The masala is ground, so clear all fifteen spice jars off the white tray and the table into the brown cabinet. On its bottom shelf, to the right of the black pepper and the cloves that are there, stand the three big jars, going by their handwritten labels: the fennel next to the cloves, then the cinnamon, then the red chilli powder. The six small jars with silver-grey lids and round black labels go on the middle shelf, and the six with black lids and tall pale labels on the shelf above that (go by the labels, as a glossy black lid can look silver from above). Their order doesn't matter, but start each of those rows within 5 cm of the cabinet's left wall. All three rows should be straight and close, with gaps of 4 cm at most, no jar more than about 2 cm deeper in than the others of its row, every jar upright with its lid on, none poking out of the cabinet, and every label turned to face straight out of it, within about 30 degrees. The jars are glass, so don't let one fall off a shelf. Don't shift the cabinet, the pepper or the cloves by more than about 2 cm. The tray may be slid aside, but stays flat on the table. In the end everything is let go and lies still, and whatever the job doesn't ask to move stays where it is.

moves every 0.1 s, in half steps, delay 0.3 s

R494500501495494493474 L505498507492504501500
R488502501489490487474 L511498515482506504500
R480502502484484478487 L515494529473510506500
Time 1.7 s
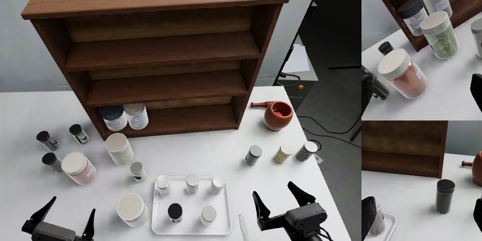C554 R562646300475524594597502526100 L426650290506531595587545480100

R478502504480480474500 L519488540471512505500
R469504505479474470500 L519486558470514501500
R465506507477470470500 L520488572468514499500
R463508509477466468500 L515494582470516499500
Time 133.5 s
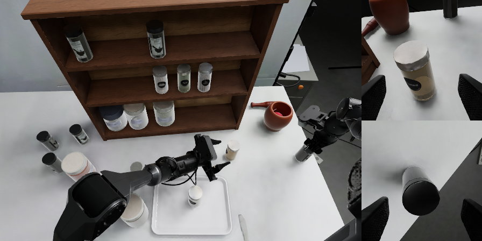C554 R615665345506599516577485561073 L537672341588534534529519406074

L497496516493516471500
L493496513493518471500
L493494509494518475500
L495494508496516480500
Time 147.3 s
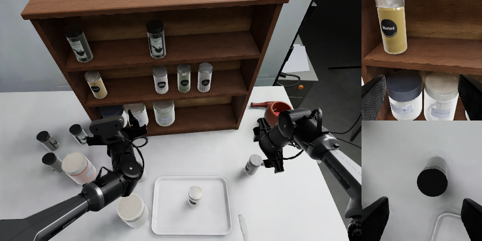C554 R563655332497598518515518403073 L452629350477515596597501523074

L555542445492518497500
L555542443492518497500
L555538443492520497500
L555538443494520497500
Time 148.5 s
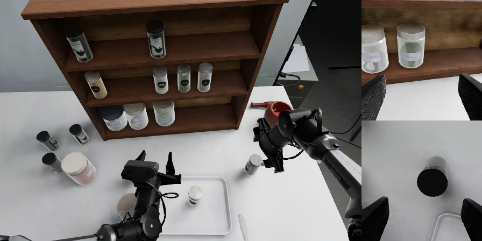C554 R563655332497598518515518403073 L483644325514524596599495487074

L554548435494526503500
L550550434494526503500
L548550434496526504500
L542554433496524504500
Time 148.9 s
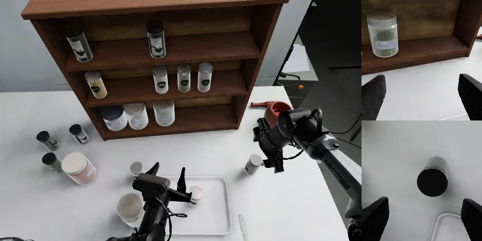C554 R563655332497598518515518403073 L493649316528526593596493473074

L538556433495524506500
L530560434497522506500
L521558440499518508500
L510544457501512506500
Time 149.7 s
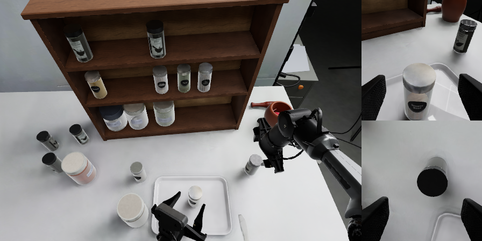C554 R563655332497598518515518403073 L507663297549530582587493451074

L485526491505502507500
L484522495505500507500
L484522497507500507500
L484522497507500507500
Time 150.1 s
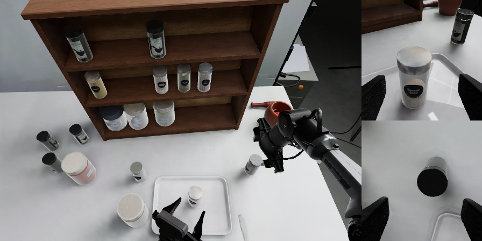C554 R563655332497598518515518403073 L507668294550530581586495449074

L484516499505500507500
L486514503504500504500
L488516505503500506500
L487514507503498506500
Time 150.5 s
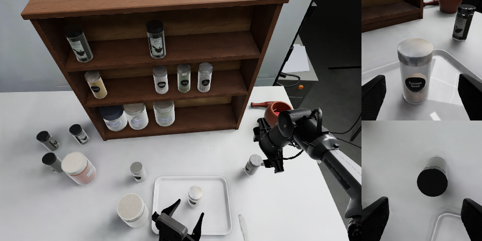C554 R563655332497598518515518403073 L506671294550529582586497449074

L486510505504498504500
L486506505
L488504505
L488504503504498504500
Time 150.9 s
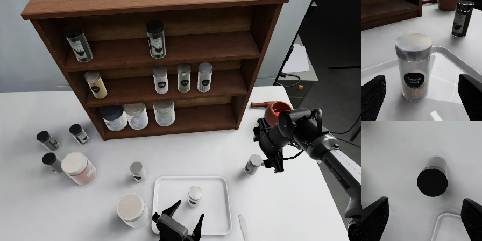C554 R563655332497598518515518403073 L507673293550529581585498448074

L486504503504498504500
L488504503
L490502503
L494502501
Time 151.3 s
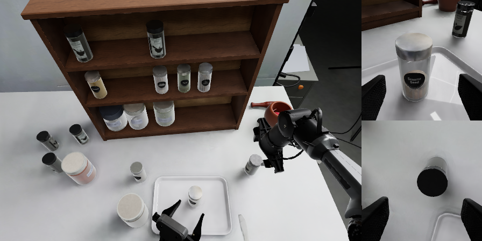C554 R563655332497598518515518403073 L506673293550528582585499448074

hold
hold
hold
hold
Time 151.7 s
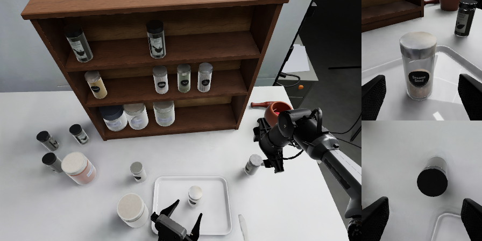C554 R563655332497598518515518403073 L505673294550528582586500448074

L507508515
L513516529
L523518538
L533516539
L537512535
L536508529
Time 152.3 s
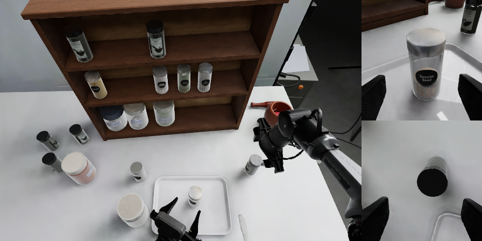C554 R563655332497598518515518403073 L504676297548529583586502450074

L532506523
L528506521
L527506516498504498486
L525504514498504498486
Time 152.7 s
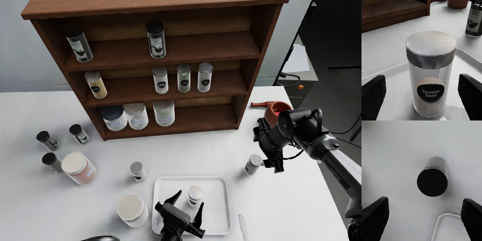C554 R563655332497598518515518403073 L507678303548528583587502450074

L521502508498504498487
L518500504498502498494
L516498499498502498492
L516498499498502498494
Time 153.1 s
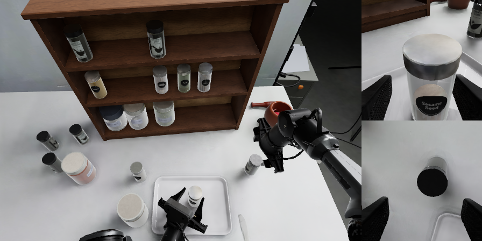C554 R563655332497598518515518403073 L509679306548528583586502450060

R490500497500490500526 L514500499498502498460
R480500496500480500526 L514498499498502498460
R468500495500468500513 L510498499498502500460
R460500494500462500500 L508500499498502500460
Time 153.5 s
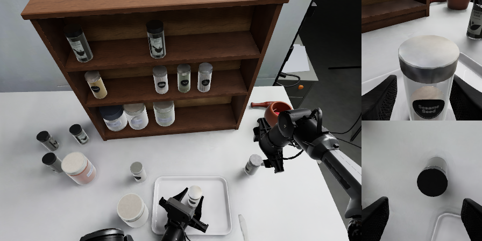C554 R563655332497598518516518403080 L510679307548528583586501450047

R452500494500456500500 L504482500500502500460
R449500491500452500500 L502466500
R447502489500450500500 L502460502
R447504489500450502500 L497458506500500498490
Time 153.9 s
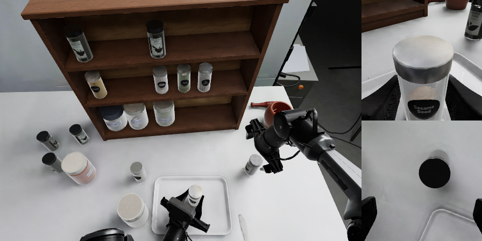C554 R558655332495598518531519407099 L511679307549528583586501449042

R447506489500450502500 L486456527497504494490
R447506489500450502500 L478450544493508489490
R447506487500452500500 L467446555491512487490
R447506487500452500500 L463444553489516485490
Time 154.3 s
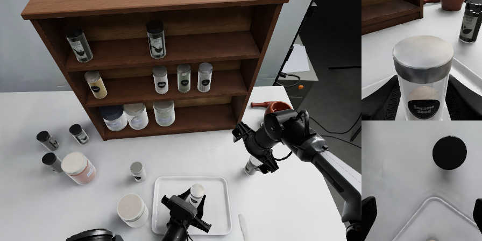C554 R550654330490598518556520419099 L512675307550530581585500447042

R445508487500450502500 L458444548491516487490
R445508489502450502500 L456444546493516489490
R449508489502454502500 L452444542495512493490
R453508490502460502500 L448442542496510496490
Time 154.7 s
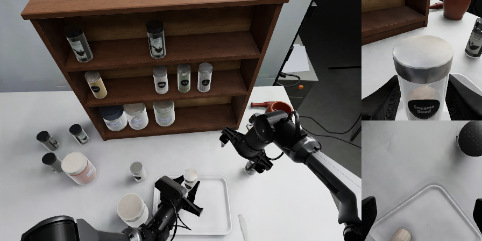C554 R542654328486598516575521438099 L507667316557532576582491443042

R459508490502466502500 L451446536498508498490
R461508492502468502500 L450444538500504500490
R462506495502468502500 L452436542502502502490
R460506496502468502500 L450428546504498502490
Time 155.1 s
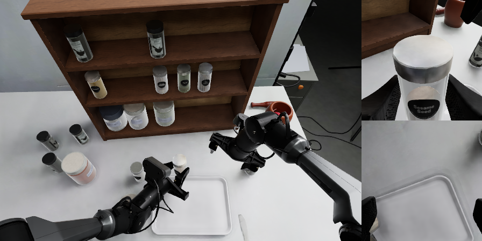C554 R535654326482597513588522459099 L498660324562534571578485439042

R470506499502478502500 L467442535
R470506497502478502500 L467444535504494500490
R466508497502476502500 L460440539502492502490
R460508496504470504500 L454430546502488504490
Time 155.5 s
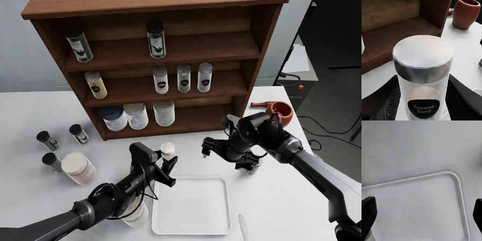C554 R529654324479597512594523475099 L490653331561537570578486439042

R468508499504476504500 L463440537502490502490
R464506499504474504500 L463442537502486504490
R456506500506468505500 L458438540502482504490
R458506500506470505500 L463442537502482504490
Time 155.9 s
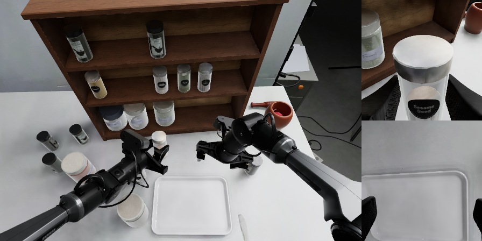C554 R525654323477597510596524488099 L483646337556541572582489443042

R450506500508466505500 L458440538502478502490
R444506497510462505500 L452440540502472502490
R436508496511456507500 L444438545504464504490
R432508496511454507500 L437438549508458505490
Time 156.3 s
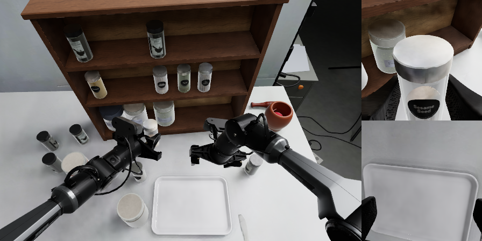C554 R520655322475596508597525505099 L477640343547545576587492451042

R432510498511452507500 L435438548512454503490
R432508498511452507500 L436444546512454503490
R432510498511452507500 L438444543516456501490
R430510496511454509500 L442444539520458502490
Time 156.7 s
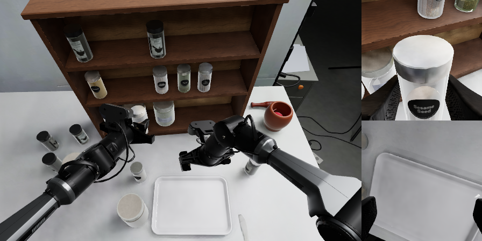C554 R511655321471595507592526529099 L467632351529545585595495470042

R432510494513454509500 L449446536524462502490
R432510494513454509500 L455446534524466502490
R434510494513452509500 L469458527520476502490
R434510492513452507500 L480468522514484499490
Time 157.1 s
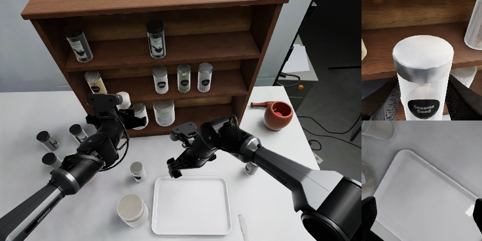C554 R501656319467594503580526555099 L456624358505539592600499495042

R437512490513454507500 L493478513510494499490
R439512489513454509500 L497484506506498499490
R443510487511454509500 L498486502
R445510487511454509500 L500486502
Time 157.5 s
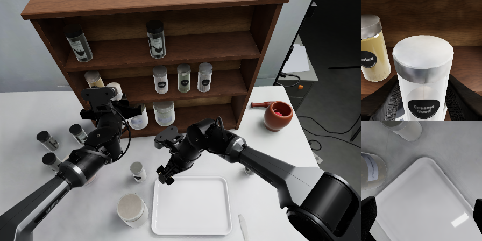C554 R492657318463593500561524576099 L451620362493531595600500507042

R447510483511454509500 L500486502
R452510480511452509500 L500488502
R456510474511452507500 L500490500
R460508472509452507500 L500492500
